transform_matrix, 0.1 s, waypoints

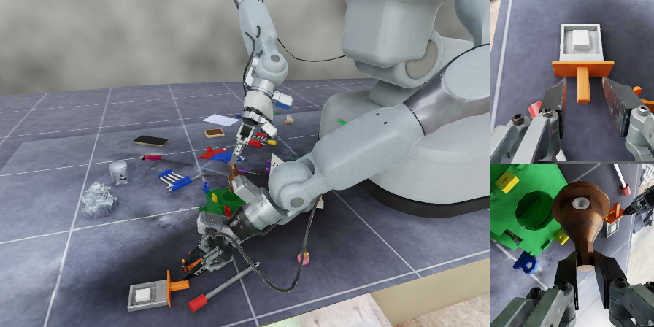R 442 34 183, 53 42 -73, 19 79 59, 16. L 613 259 63, 76 -8 -64, -9 -100 1, 33. Camera 642 747 584, -28 -83 -48, -95 31 0
right matrix: -0.824 0.186 0.535 0.442 0.451 0.787 0.421 0.034 -0.342 0.588 -0.733 0.183; gripper: 0.016
left matrix: 0.638 -0.093 0.765 0.613 -0.052 -0.996 -0.077 0.259 0.768 0.009 -0.640 0.063; gripper: 0.033

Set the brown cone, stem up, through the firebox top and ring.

right matrix: -0.821 0.038 0.570 0.441 0.270 0.906 0.327 0.036 -0.503 0.422 -0.754 0.180; gripper: 0.000
left matrix: 0.638 -0.094 0.764 0.614 -0.057 -0.996 -0.074 0.260 0.768 0.004 -0.641 0.062; gripper: 0.032
